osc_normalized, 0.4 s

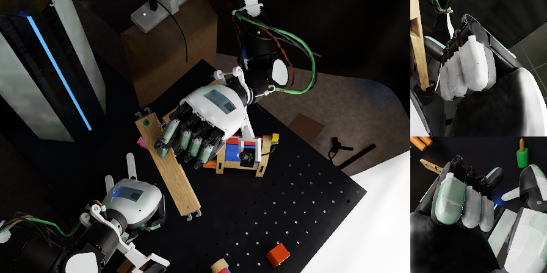R 413 -148 47, -33 -7 -94, 23 -97 -1, 22, tips 38 96 70, 39 49 74, 23 75 4, 40 72 -8, 55 70 -19. L 408 -43 232, -48 -74 -47, 15 -60 79, 9, tips 19 -89 78, 18 -52 80, 14 -73 18, 31 -73 7, 48 -74 -3. Camera 647 -201 913, -28 30 -91, 73 68 0

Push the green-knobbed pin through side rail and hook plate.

[-0.018, -0.003, -0.077, 0.003, -0.002, -0.001, 0.40, 0.000, 0.000, 0.000, 0.000, 0.000, 0.000, 0.000, 0.000, 0.000, 0.000, 0.000, 0.000, 0.000, 0.000, 0.000, 0.039, -0.042, 0.001, -0.150, -0.071, 0.267, 1.00, 0.000, 0.000, 0.000, 0.000, 0.000, 0.000, 0.000, 0.000, 0.000, 0.000, 0.000, 0.000, 0.000, 0.000, 0.000]
